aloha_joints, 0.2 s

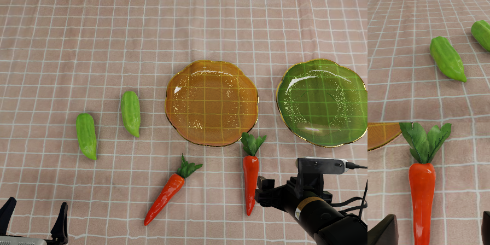R joints 23 61 -32 -7 36 29, 228 -216 116, 46 12 -88, 0 -99 -14, 64. L joints -4 -2 1 -1 23 2, 174 284 125, 93 -7 -35, -9 -99 -4, 101. Camera 154 -27 745, 31 2 -95, 1 -100 -2
[-0.075, -0.038, 0.023, -0.018, 0.410, 0.033, 1.00, 0.403, 1.059, -0.558, -0.119, 0.637, 0.507, 0.63]

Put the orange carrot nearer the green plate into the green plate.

[-0.075, -0.038, 0.023, -0.018, 0.410, 0.033, 1.00, 0.501, 1.308, -0.746, -0.167, 0.805, 0.661, 0.63]
